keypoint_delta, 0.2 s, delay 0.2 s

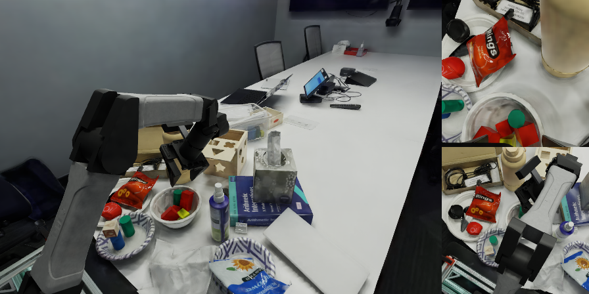R -126 444 533, -52 82 24, 70 25 67, 69. Camera 558, -1 52 85, 100 3 0

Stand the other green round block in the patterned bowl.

R497503502495498497501502502
